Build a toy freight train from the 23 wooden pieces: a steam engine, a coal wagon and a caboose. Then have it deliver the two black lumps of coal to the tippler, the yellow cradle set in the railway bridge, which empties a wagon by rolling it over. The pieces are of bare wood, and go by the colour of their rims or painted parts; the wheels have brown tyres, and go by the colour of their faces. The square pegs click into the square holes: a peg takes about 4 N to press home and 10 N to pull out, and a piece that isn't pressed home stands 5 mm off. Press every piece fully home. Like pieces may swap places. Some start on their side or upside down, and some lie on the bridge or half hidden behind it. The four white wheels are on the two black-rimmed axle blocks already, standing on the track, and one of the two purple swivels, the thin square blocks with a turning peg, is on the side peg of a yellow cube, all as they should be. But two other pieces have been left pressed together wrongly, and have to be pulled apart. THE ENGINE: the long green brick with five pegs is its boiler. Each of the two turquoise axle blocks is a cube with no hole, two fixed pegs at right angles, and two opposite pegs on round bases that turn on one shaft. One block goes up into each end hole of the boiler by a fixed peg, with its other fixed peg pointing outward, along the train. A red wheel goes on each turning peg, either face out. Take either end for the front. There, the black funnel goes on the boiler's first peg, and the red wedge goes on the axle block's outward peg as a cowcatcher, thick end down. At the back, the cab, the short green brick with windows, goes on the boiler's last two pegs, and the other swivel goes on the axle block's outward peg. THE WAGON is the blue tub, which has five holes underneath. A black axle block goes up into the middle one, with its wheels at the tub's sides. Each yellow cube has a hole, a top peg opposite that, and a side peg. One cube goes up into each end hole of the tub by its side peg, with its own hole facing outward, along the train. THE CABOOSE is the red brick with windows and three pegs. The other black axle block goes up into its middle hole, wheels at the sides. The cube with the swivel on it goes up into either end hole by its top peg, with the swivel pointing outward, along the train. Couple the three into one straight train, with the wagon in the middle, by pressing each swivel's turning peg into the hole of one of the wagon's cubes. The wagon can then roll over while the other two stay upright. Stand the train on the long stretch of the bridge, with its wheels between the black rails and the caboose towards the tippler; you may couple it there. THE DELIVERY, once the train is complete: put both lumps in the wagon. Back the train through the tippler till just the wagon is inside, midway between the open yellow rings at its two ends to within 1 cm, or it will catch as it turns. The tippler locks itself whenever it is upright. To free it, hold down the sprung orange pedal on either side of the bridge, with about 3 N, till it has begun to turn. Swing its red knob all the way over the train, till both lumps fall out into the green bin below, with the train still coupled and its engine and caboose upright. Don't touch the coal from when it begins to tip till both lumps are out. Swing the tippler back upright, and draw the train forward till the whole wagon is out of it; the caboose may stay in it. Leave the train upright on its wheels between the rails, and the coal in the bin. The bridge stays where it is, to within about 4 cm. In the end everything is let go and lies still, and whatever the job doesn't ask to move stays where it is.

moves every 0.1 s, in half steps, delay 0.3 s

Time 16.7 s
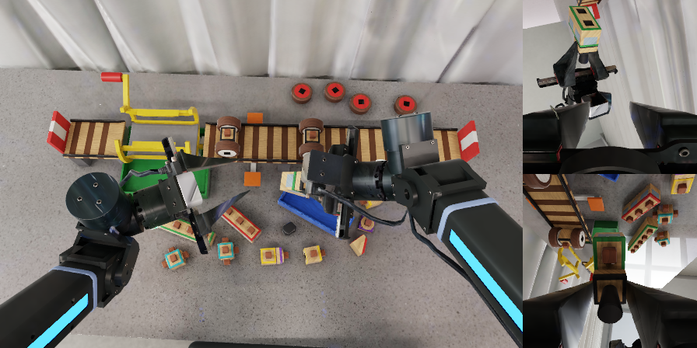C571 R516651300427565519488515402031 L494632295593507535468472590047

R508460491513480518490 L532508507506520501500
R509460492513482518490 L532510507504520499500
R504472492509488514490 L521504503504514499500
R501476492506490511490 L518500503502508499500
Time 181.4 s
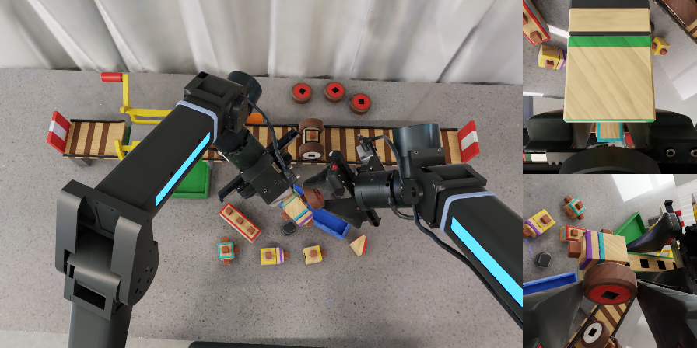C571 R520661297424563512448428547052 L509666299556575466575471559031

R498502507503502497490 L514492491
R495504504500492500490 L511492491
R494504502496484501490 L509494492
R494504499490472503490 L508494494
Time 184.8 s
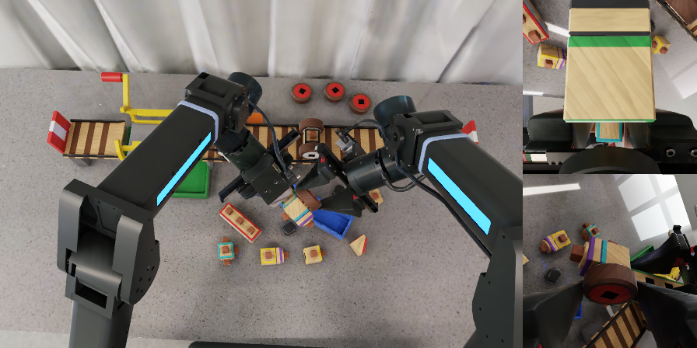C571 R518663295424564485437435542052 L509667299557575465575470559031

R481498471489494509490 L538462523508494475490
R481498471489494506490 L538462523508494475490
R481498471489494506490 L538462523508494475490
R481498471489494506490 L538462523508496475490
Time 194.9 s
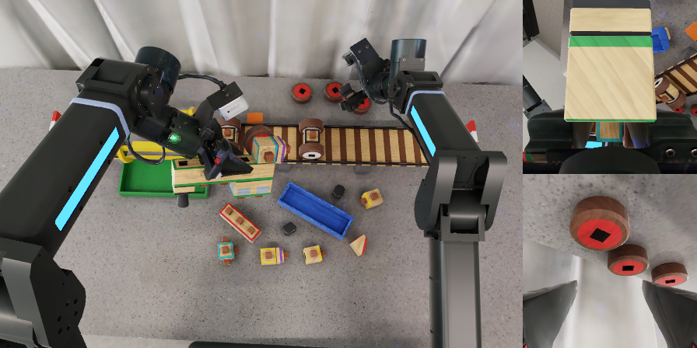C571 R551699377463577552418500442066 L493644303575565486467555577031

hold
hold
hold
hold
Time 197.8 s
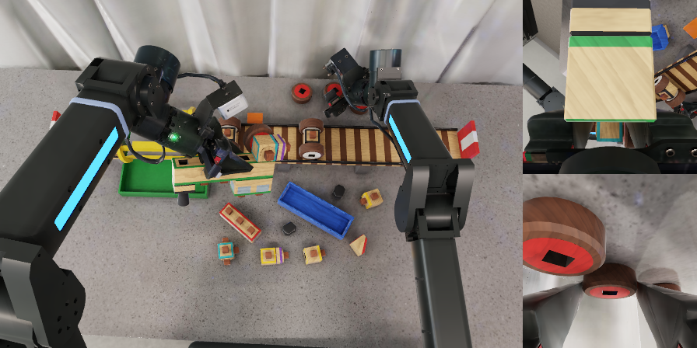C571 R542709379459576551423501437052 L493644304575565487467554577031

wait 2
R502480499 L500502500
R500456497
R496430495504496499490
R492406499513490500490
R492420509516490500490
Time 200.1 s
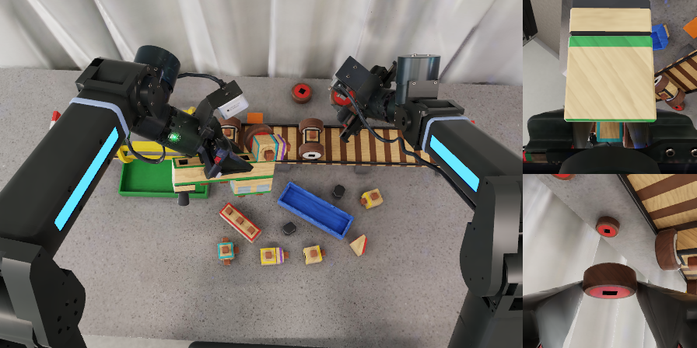C571 R538670352453568556441523423051 L493644304575565487467554578031

R480444451523484499490
R481450461518484500490
R476442465521484501490
R471438456523482499490
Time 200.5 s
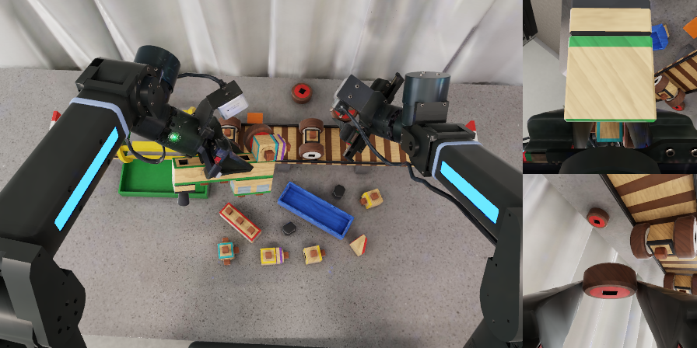C571 R537666343450565557445528421051 L493644304575565487467554578031

R472442466521484501490
R469438469521482501490
R468434462523482499490
R468434464521482501490
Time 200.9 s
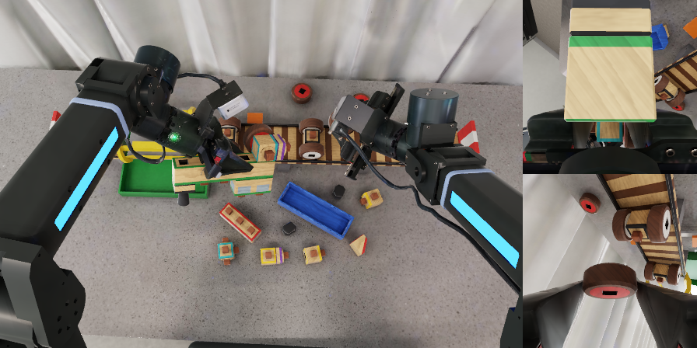C571 R534659333447562558452535420051 L493644304575565487467554578031

R467436463523480499490
R469438456522480498490
R466436456522480498490
R466438453523480499490
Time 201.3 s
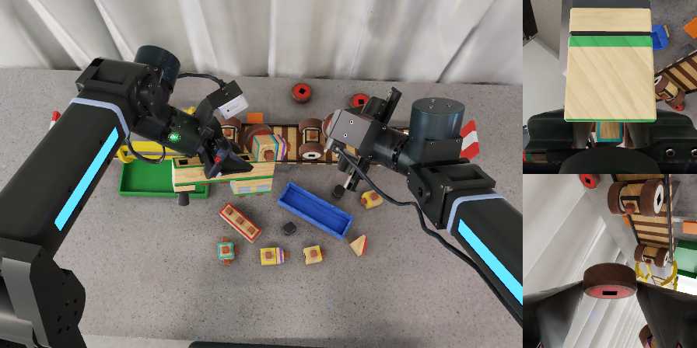C571 R530650325443557560461545420051 L493644304575565487467554578031

R468442446523478499490
R469444447521480501490
R472448451521480501490 L525498508500506500490
R476454455520482499490 L547496516500510500490
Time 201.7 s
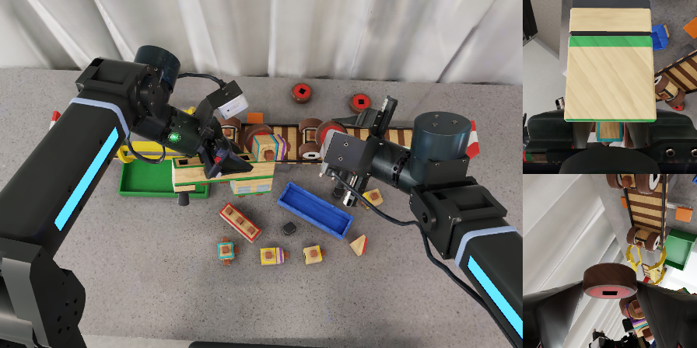C571 R525641316439552559471555422051 L493644304575565487467554578031

R478460461518484500490 L555496516500510500490
R482468476514488501490 L533496509
R484474487511490501490 L524498506498502501490
R488478495510492502490 L524498506498502501490
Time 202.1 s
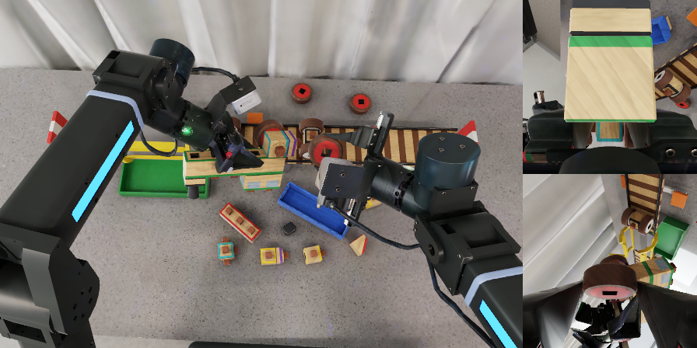C571 R521635308434548558480563425051 L499644306575564484471553580031

R488480495510492502490 L527500504500504500490
R487480497510494502490 L521500503
R487476497511494504490 L515498506498502501490
R489476499509494505490 L515498506
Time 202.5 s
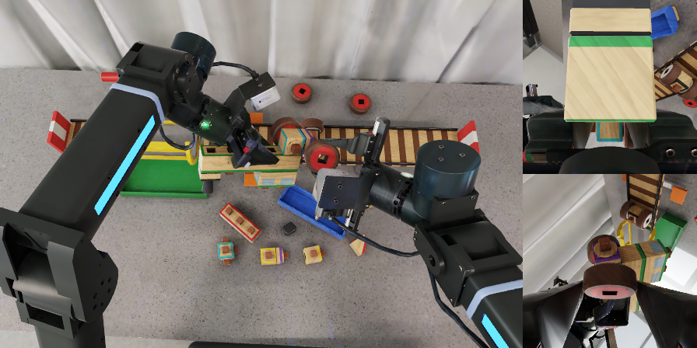C571 R520634305433547557483566426051 L504644307574564482474553580031

R490476500508494504490 L515500503498502501490
R489476499508494504490 L515500503
R489478499508494504490 L513498503500502500490
R490478498508494504490 L507498502
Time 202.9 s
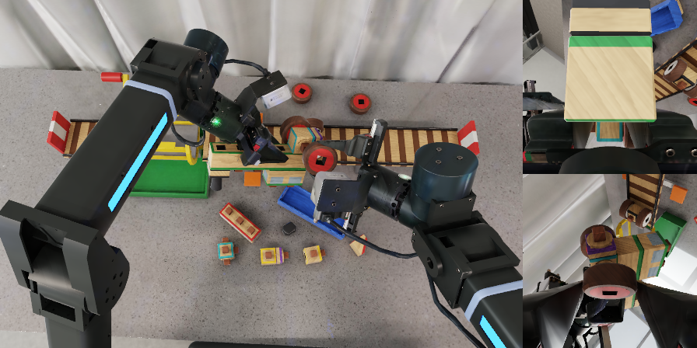C571 R519634305432546557484567427051 L508644308574564480475553581031

R492478499508496504490
R492478499508496504490
R493478501508496504490
R494482499505496503490
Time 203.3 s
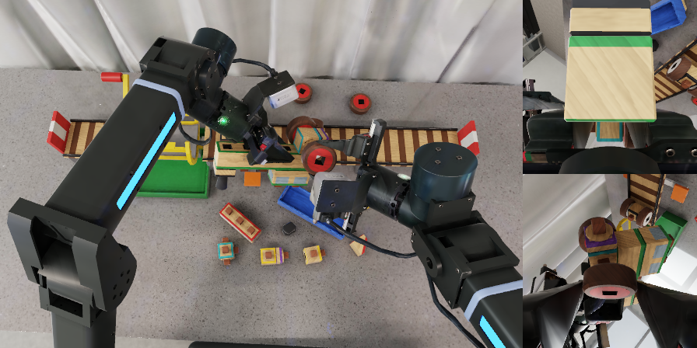C571 R518634305432546557485567428051 L510644308574564479476553581031

R497488500
R498492501
hold
hold
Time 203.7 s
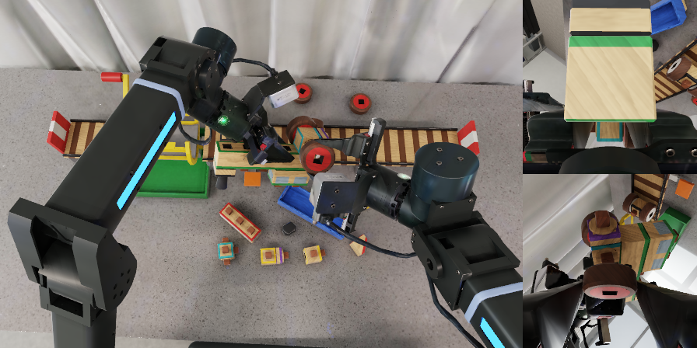C571 R518632305430543557485569429051 L510644308574564479476553581031

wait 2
R495506507498500494490
R492512515496498485490
R494516515494500487490
R499520508495502491490
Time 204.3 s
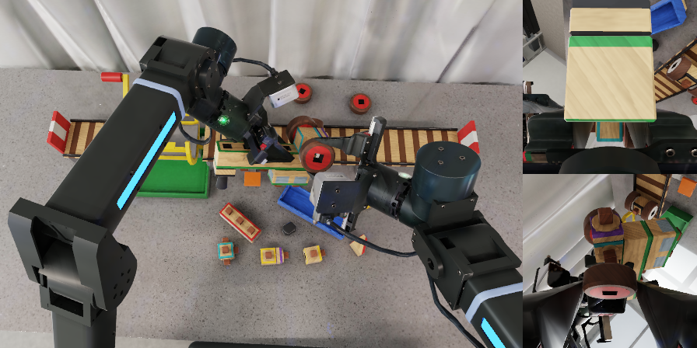C571 R517631305430543557485569429051 L510644308574564479476553581031

R501516504
R501514504
R505516503 L498498501
R508520501497502500490 L500498503
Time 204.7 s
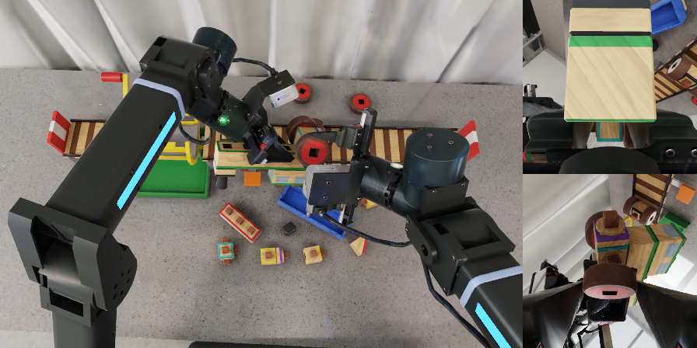C571 R516633307432547555490569428051 L510644308574564479476553581031

R510522497 L498496504
R510522497495502497490 L497496503
R507520496495502497490 L497496503
R508520494493504498490 L497494503503498497490
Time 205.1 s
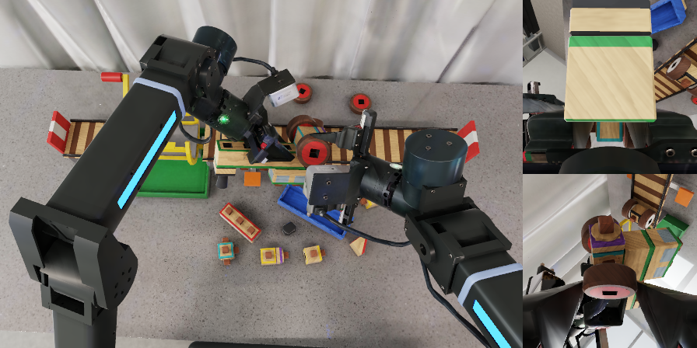C571 R517634308432547556490569429051 L510644309574564479476554581031

R509520492492504496490 L498494504
R509520495492504496490 L498494504
R509520498492504496490 L498490504
R507520499501500502490 L498492504
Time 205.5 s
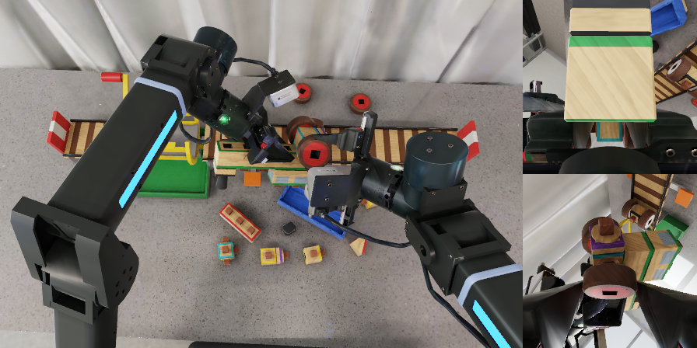C571 R517635307431547556490570429051 L510645308573564478476554580031

R506520501508496506490 L498494501
R503518500517492512490 L500498500
R501516502524490514490 L502500499500500500490
R504514502516494510490
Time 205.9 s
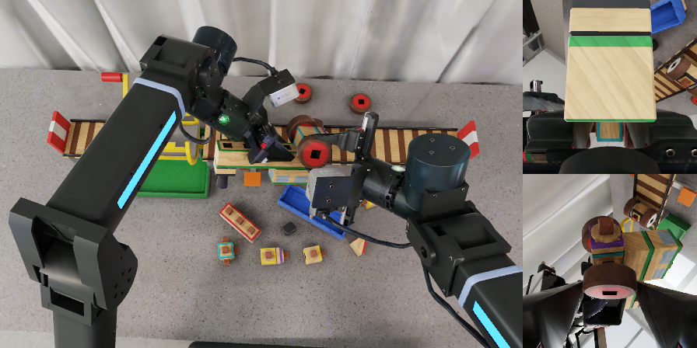C571 R517634307430544556489572431051 L510644309574564479476553581031

R503512500
R504512499
R504514499494502499490
R504514499493504498490
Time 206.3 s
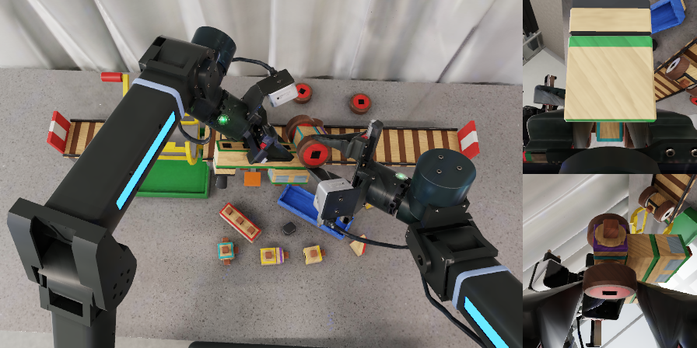C571 R517635308423530557488580441051 L510644309574564480476553581031

R504516499493504498490
R504516499493504498490
R503514497493502498490
R503512500494502499490
R503510500
R503510500
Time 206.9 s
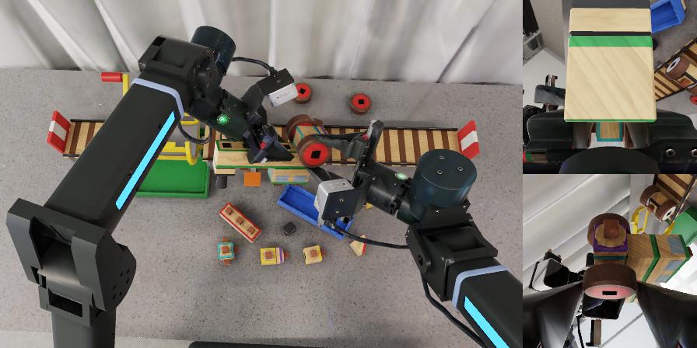C571 R517635308423529557487580441051 L510644309574565480476553581031

R503508500
R503506500
R503506500
R503504500 L502496499
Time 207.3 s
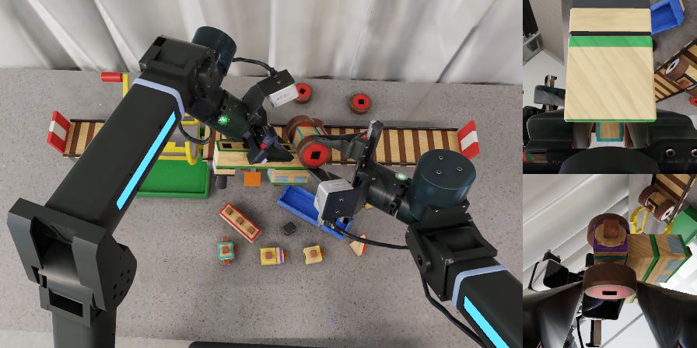C571 R517635307423530556487580441051 L509644309573565480475553581031

R501502504504500502490 L506496495497502497490
R498500507511498504490 L508494494
R499502511509500495490 L514488488496504493490
R502502514505504488490 L518478485497506487490
R507506515507506489490 L525472477496508485490
R512508514508508494490 L530468470493508482490
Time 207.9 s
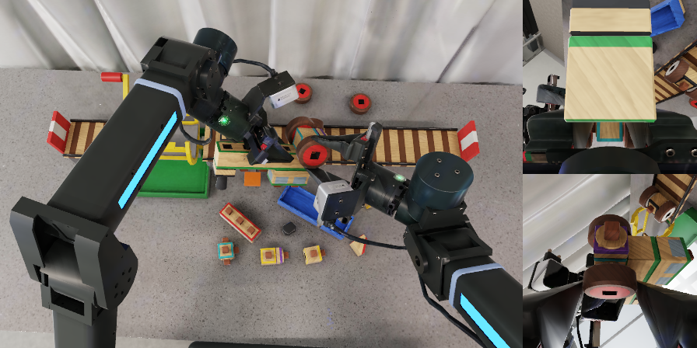C571 R517636308423528557487581442051 L509645309573565479475553581031

R514508517510510497490 L534464466492508481490
R514508517507510496490 L536462465491510479490
R515508518501510502490 L539456462489510478490
R518508522495512507490 L541452458488510476490
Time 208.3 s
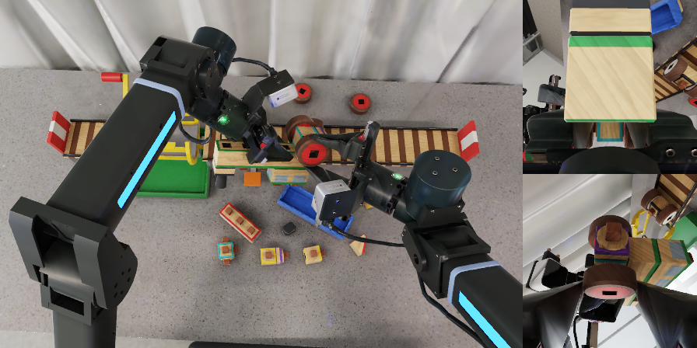C571 R516636308423528557489582444051 L509645309573565480475553581031

R521510522491514510490 L543450454487512475490
R519510520492514506490 L541450456487512475490
R517510520492518499490 L541450456487510475490
R517512520490520491490 L541452456487510475490
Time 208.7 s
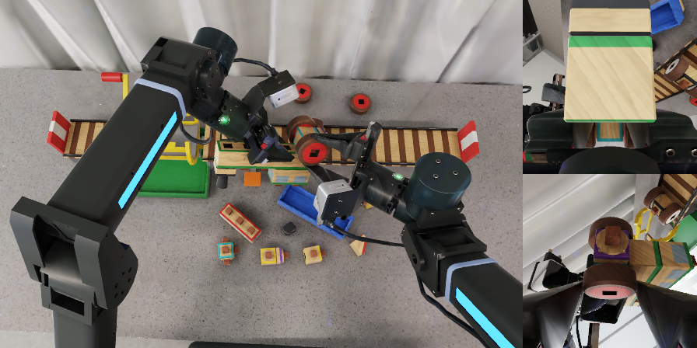C571 R517637309422525557487583445051 L510645309573565480476553581031

R518514519494518487490 L541454456487510475490
R519514520504516483490 L541452458487510475490
R519512520507514486490 L541452458488510476490
R521512522504516489490 L541450458488510476490
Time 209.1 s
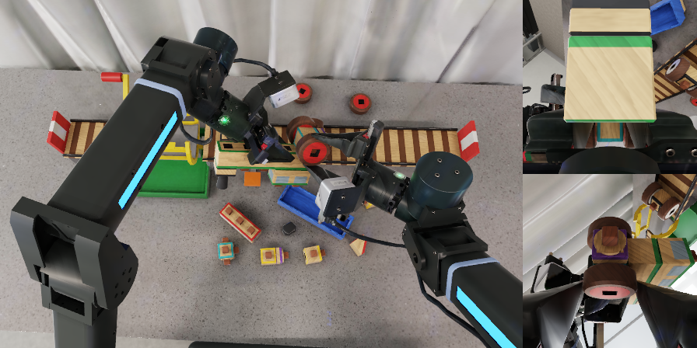C571 R517636309421525556483579441051 L510645309573565479476553581031

R518512522502516490490 L541452458488510476490
R518510522501516492490 L541452458488510476490
R518510522501516492490 L541452458488510476490
R521512522501516492490 L541452458488510476490
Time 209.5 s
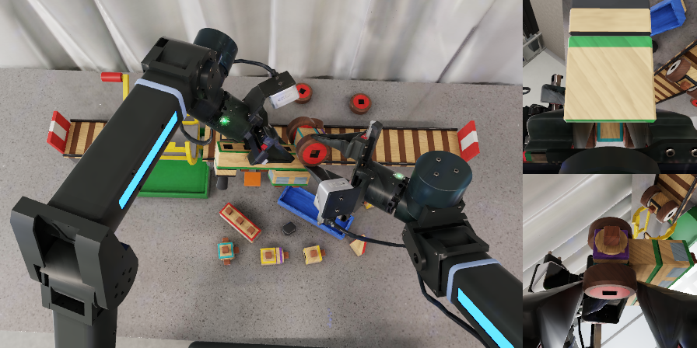C571 R517637309422527557486580442051 L510645308573565479476554581031

R519512520502516493490 L541452458488510476490
R518510522502516493490 L539452460488510476490
R518510522501516492490 L539450460488510476490
R519510523499516493490 L541450461488510476490
